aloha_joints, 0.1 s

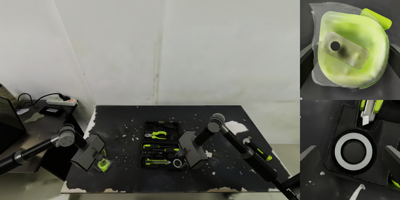R joints 131 -66 -131 -96 63 100 -55, 423 -163 68, -8 34 -94, 97 23 0, 56. L joints -105 -57 143 -116 -47 85 53, 423 257 28, -12 -31 -94, -93 36 0, 58. Torso joints 568. Base. Camera 143 -1 774, 73 -1 -69, 0 -100 1
[-1.835, -0.998, 2.503, -2.017, -0.825, 1.480, 0.923, 0.71, 2.279, -1.155, -2.289, -1.680, 1.095, 1.752, -0.959, 0.68, 0.568, 0.000, 0.000, 0.000]

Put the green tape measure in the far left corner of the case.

[-1.837, -0.998, 2.503, -2.027, -0.828, 1.485, 0.920, 0.54, 2.301, -1.119, -2.233, -1.742, 1.121, 1.804, -0.897, 0.67, 0.568, 0.000, 0.000, 0.000]
